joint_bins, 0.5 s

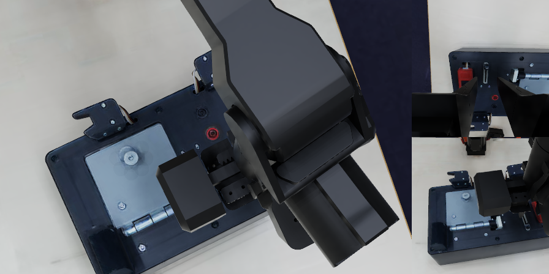R joints 19 103 85 -72 0 9, 311 108 120, 0 0 -100, 18 -98 0, 29. Camera 405 27 764, -21 6 -98, 28 96 0

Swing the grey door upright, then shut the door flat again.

74 93 87 133 128 74 83
